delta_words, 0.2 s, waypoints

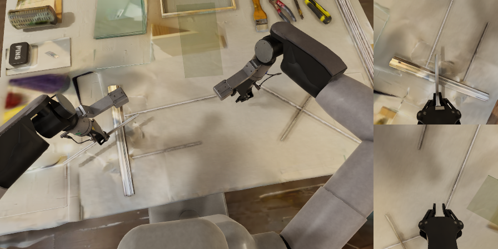R 171 749 331, -16 98 -10, -52 0 86, 21. L -287 748 189, 8 99 6, 59 0 -81, 10. Camera 796, -1 96 29, 100 1 0

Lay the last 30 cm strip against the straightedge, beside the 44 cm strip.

R right 35 away 3 tipaway 1 ccw 2 tipright 1 open 1 L right 27 away 3 cw 3 close 10
